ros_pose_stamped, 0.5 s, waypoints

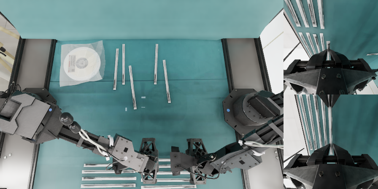R -196 -191 44, -2 22 -98, 100 0 -2, 7. L -199 -59 48, -1 -22 -97, 100 2 -1, 7. Camera -156 -16 796, 29 1 -96, 1 -100 -1
right_pose: {position: {x: -0.1963, y: -0.1905, z: 0.0444}, orientation: {x: -0.704, y: -0.702, z: -0.071, w: 0.083}}
right_gripper: {position: 0.0067}
left_pose: {position: {x: -0.1986, y: -0.0585, z: 0.0485}, orientation: {x: 0.696, y: 0.710, z: -0.083, w: 0.076}}
left_gripper: {position: 0.0070}

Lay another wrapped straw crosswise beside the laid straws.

right_pose: {position: {x: -0.1966, y: -0.1894, z: 0.0186}, orientation: {x: -0.703, y: -0.703, z: -0.074, w: 0.073}}
right_gripper: {position: 0.0054}
left_pose: {position: {x: -0.1982, y: -0.0583, z: 0.0198}, orientation: {x: 0.699, y: 0.707, z: -0.075, w: 0.075}}
left_gripper: {position: 0.0052}
